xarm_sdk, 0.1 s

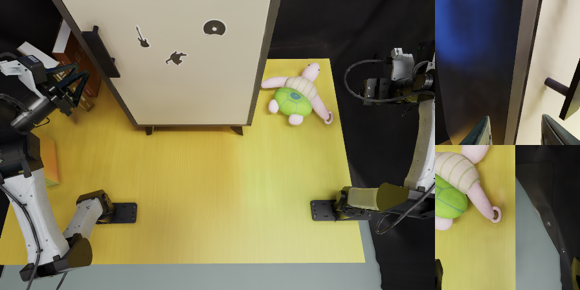R 277 -440 306, 48 2 -88, 1 -100 -2, 98. L 241 328 475, 78 -62 -3, -61 -78 14, 37. Camera -154 16 1014, 37 0 -93, -1 -100 -1
right.set_servo_cartesian([277.5, -439.7, 306.1, -178.6, -28.8, -0.3])
right.set_gripper_position(850)
left.set_servo_cartesian([240.8, 327.9, 474.6, 103.3, -82.0, 38.4])
left.set_gripper_position(322)

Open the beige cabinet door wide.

left.set_servo_cartesian([223.8, 308.0, 522.6, 9.5, -81.8, 122.6])
left.set_gripper_position(314)
